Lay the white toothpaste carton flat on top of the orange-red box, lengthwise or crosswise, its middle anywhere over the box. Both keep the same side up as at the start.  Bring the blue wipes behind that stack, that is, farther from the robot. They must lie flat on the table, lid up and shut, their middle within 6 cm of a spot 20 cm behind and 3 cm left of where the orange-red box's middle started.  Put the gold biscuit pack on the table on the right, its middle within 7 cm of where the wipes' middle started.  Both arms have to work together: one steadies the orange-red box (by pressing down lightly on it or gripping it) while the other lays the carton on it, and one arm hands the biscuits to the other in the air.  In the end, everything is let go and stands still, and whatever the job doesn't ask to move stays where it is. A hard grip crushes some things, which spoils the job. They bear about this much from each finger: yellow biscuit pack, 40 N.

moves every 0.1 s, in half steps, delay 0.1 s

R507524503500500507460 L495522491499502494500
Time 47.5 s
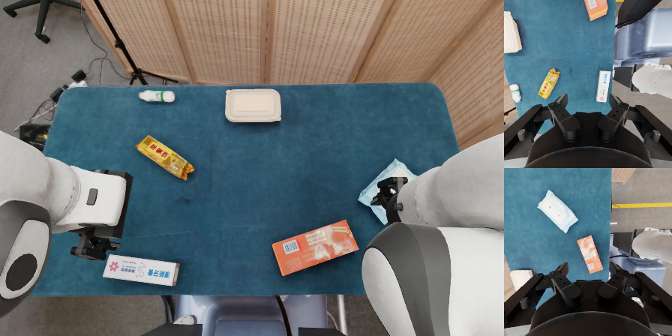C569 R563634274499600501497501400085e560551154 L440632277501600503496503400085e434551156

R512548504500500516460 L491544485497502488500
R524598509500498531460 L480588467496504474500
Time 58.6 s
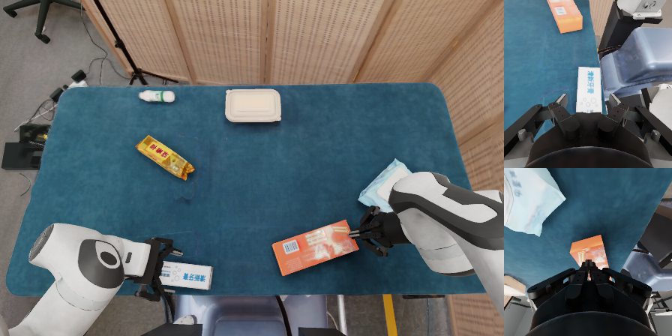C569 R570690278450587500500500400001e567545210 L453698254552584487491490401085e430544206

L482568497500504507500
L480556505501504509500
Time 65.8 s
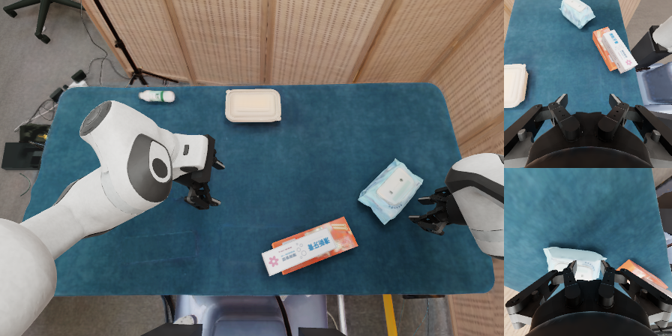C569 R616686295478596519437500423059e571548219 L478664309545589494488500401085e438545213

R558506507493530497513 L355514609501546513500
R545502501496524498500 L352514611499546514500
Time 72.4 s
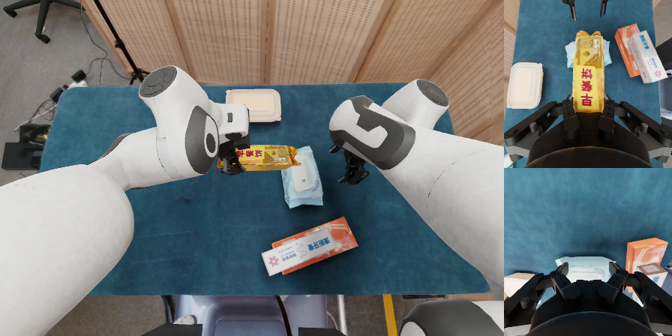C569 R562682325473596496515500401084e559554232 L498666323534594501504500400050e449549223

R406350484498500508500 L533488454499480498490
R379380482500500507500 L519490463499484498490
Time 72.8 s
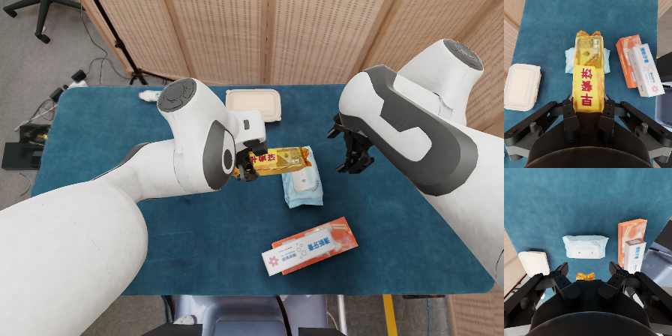C569 R551657323469595496514501401085e560547217 L504666319534594504513500401050e450548221

R396488483 L498490473
R418500484 L496490474
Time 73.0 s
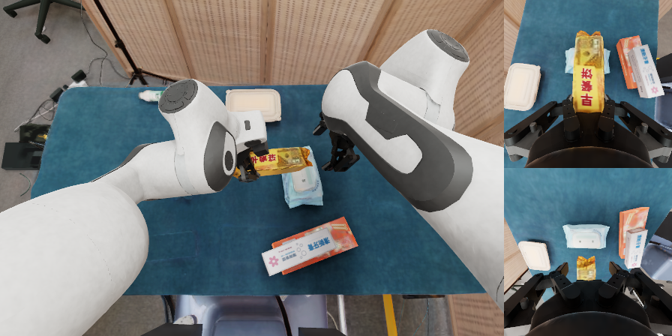C569 R542653322468595496514501401085e559546215 L504666319534594504513500401050e450548220

R443504488498500504500 L498490473
R458504493 L498490473
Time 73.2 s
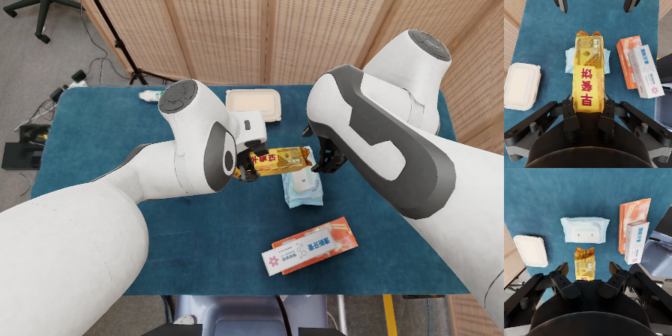C569 R536653321468595495515499401085e558546214 L504666319534594504514499401050e450548220

R472502496 L497490476
R477500497 L499490482
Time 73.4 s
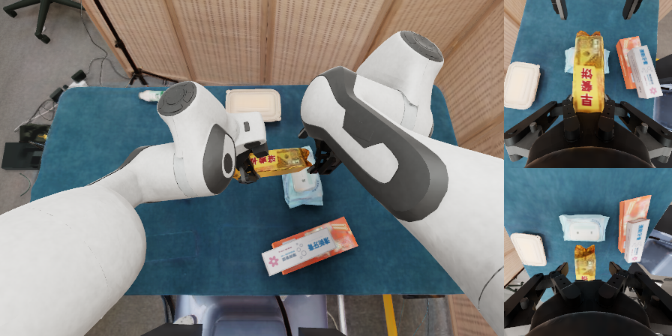C569 R535653320468595494515499401085e558546214 L504666318534594504515499401050e449548219

R478500499 L499494491
R478500499
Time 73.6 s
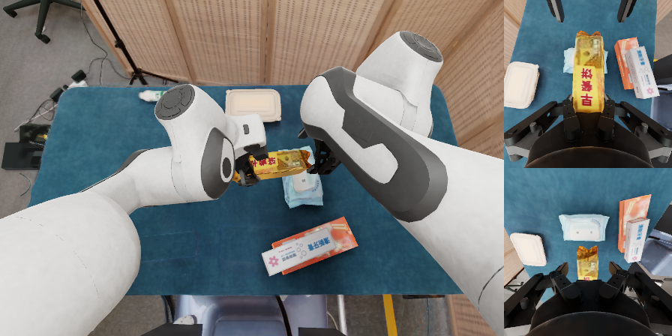C569 R534653320468595494515499401085e558546214 L504665316534594505515499401050e448547218

R478502499
R478502499 L499504505
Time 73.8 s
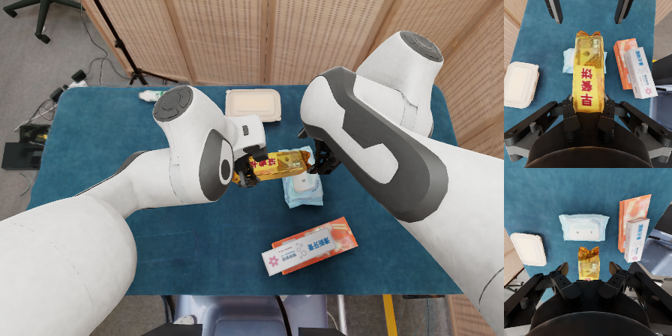C569 R534653320468595494515499401085e558546214 L504664315535594505516499401050e448547217

R481502500 L499504505
R485500502 L499504505
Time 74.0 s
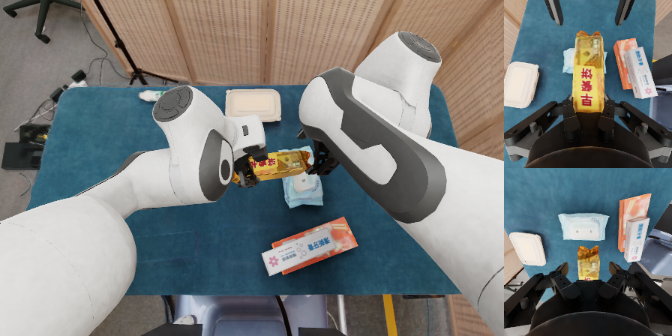C569 R533653320468594494515499401085e558546214 L504664315535594505516499401050e448547217

R490500503 L500504504
R498500504 L500504504
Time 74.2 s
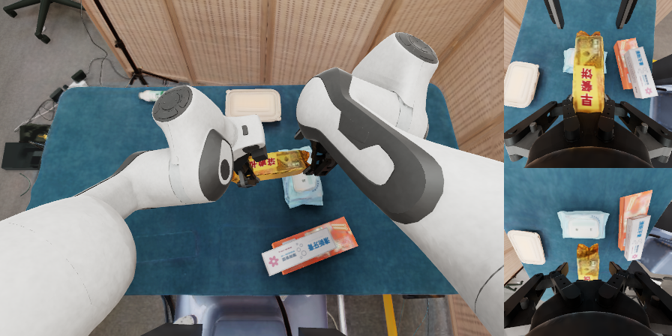C569 R532653320467594493515499401085e558546214 L504664315535594505516499401050e448547217

R500502504 L502504503
R502502503 L500504504
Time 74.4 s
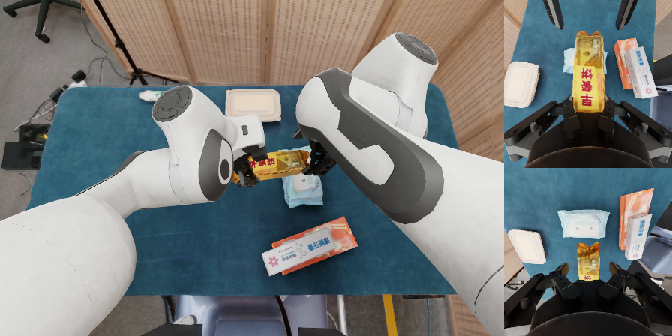C569 R532653320466594494515499401085e558546214 L504664315535594505516499401050e448547217

L500504504
L500504504
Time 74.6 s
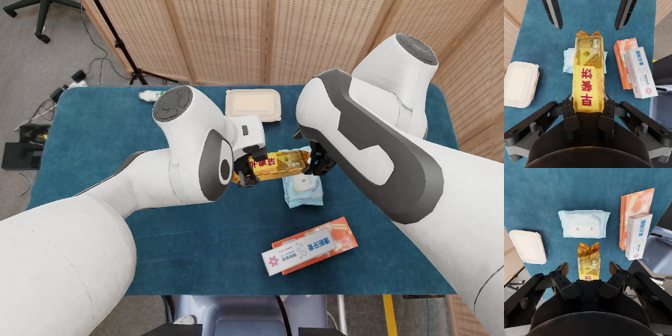C569 R532653320466594495514499401085e558546214 L504664315534594505516499401050e448547217

L501502506
L503500505
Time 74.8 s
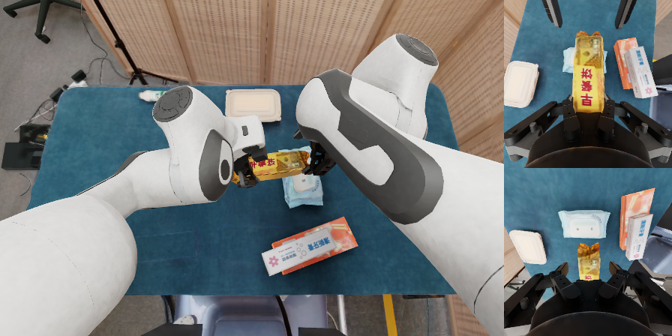C569 R532653320466594495514500401085e558546214 L504665315534594505516499401050e448547217

L503498505
L503498505
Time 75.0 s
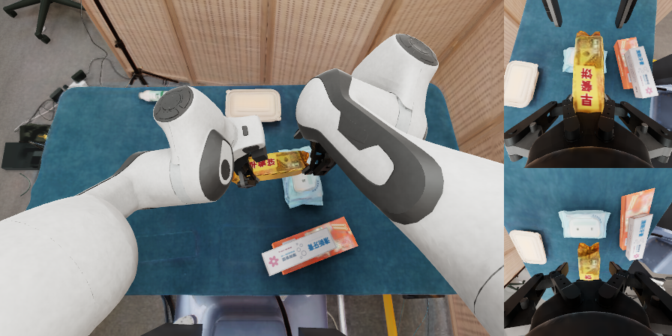C569 R532653320466594495514500401085e558546214 L504665315534594505516499401050e448547217

L502498503
hold
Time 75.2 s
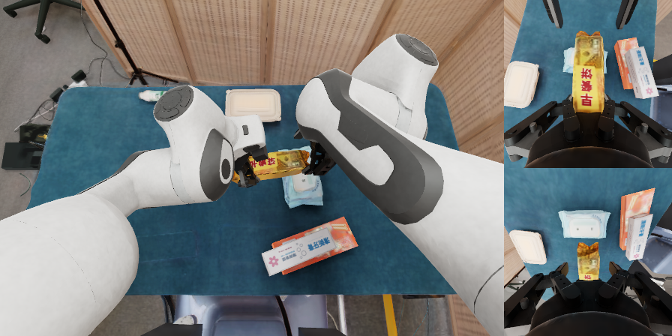C569 R532653320466594495514500401085e558546214 L504665316534594505516499401051e448547217

hold
hold
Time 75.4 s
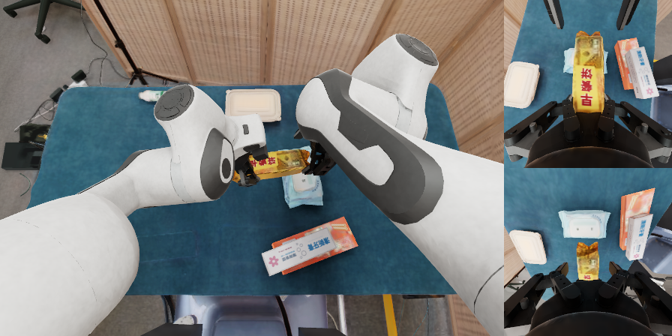C569 R532653320466594495514500401085e558546214 L504665316534594505516499401051e448547217

hold
R493516500
R486532499
R478548499
R474560499
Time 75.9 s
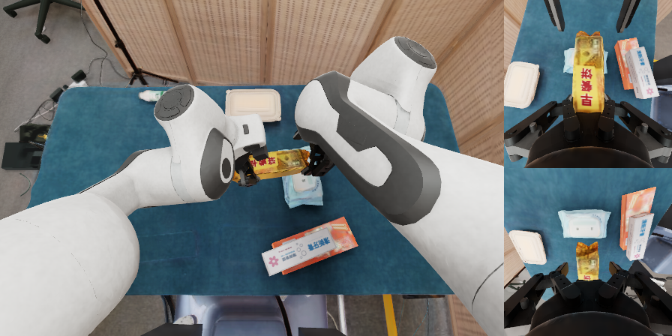C569 R531655320466594495514500401085e558546214 L504665316534594505516499401051e448547218

R473562502
R476560503
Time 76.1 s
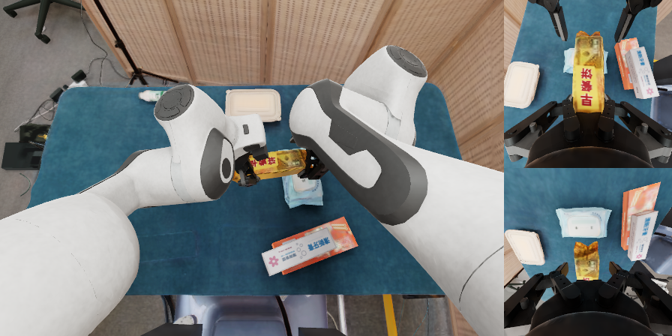C569 R529658319466594495514500401085e557547215 L504665316534594505516499401051e448547218

R483548506
R486536508
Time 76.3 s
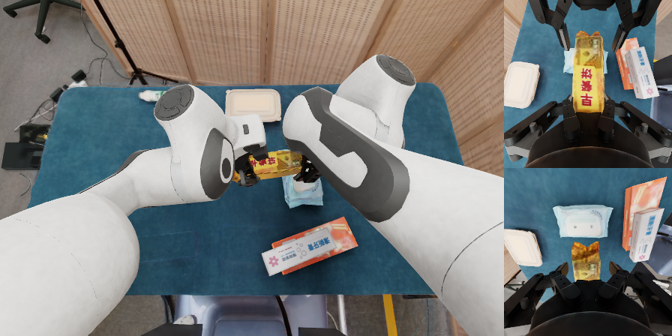C569 R527662319466594495514500401085e556547217 L504665316534594505516499401051e448547218

R491522508
R494514509
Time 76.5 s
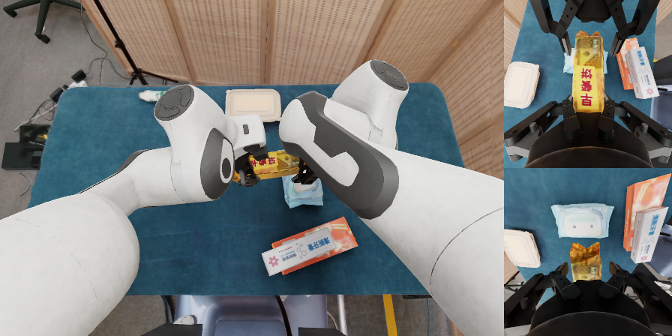C569 R527665319466594495514499401085e555548218 L504665316534594505516499401051e448547218

R495510508500496500460
R497508507500496500460
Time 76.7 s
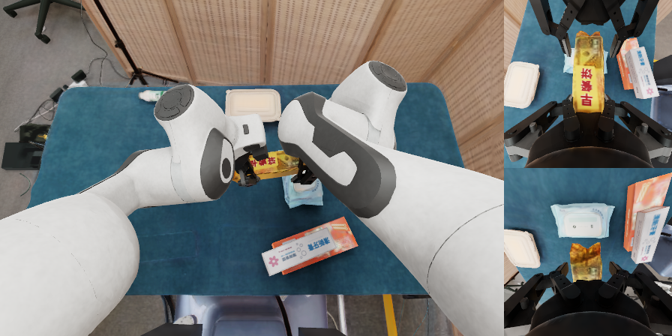C569 R527665319466594495514499401083e555548218 L504665316534594505516499401051e448547218

R497508507500496500460
R497508507500498500460
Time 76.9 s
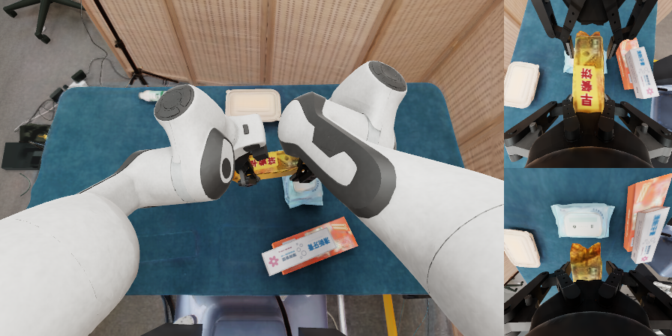C569 R527665319466594495514500401067e555548218 L504665316534594505516499401051e448547218

R495508508500498500460
R495508503498498501460
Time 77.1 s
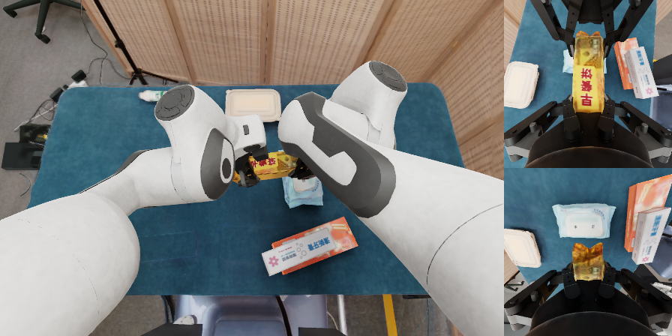C569 R527665319466594496514500401050e555548218 L504665316534594504516499401051e448547218

R495508503500498500460 L499496503502500499535
R496506505500498500460 L499496503502500499535
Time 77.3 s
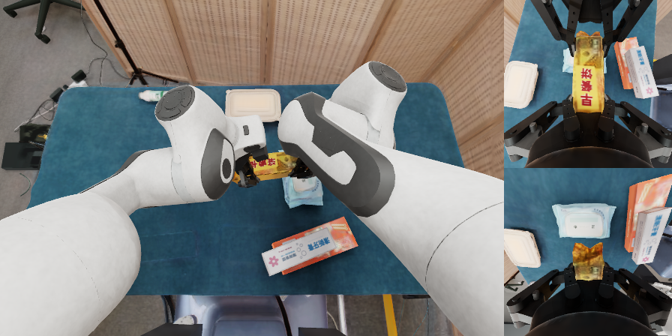C569 R527665319466594495514500401047e555548219 L504665316534594504516499401051e448547218

R498504504499498498460 L501494502502500499535
R499502503 L501494502502500499528
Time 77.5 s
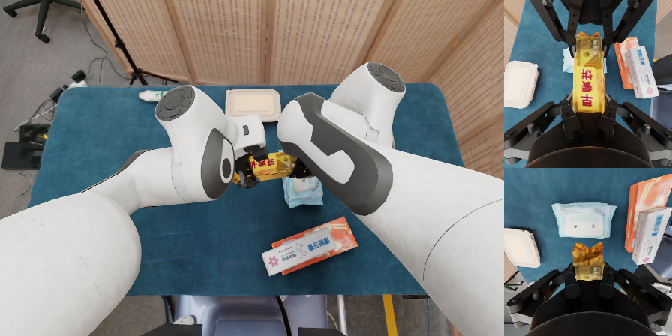C569 R526666319466594495515500401047e555548219 L504665316534594504516499401061e448547218

R528496508 L492478498500500500519
R559490513 L481460493500500500511
